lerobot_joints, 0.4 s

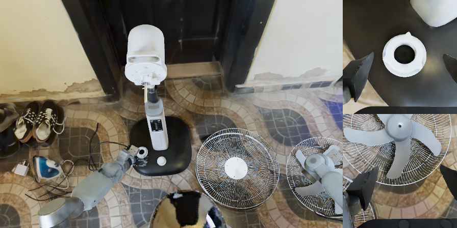R joints -92 7 30 99 133 -7 63, 292 -639 282, 5 -46 -89, -84 -50 21, 78. L joints 25 -52 50 -61 -57 6 3, 529 184 66, 53 -37 -77, -57 -82 0, 87. Camera 45 19 1564, 43 -1 -91, -7 -100 -2
{"right_j1.pos": -91.8, "right_j2.pos": 6.6, "right_j3.pos": 30.2, "right_j4.pos": 99.1, "right_j5.pos": 133.3, "right_j6.pos": -6.9, "right_j7.pos": 63.1, "right_grip.pos": 85, "left_j1.pos": 24.8, "left_j2.pos": -51.7, "left_j3.pos": 49.6, "left_j4.pos": -60.5, "left_j5.pos": -56.6, "left_j6.pos": 6.1, "left_j7.pos": 3.5, "left_grip.pos": 94}

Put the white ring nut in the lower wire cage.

{"right_j1.pos": -91.8, "right_j2.pos": 6.7, "right_j3.pos": 30.2, "right_j4.pos": 99.1, "right_j5.pos": 133.3, "right_j6.pos": -6.9, "right_j7.pos": 63.1, "right_grip.pos": 85, "left_j1.pos": 24.5, "left_j2.pos": -53.9, "left_j3.pos": 49.7, "left_j4.pos": -56.8, "left_j5.pos": -56.5, "left_j6.pos": 4.9, "left_j7.pos": 4.5, "left_grip.pos": 40}
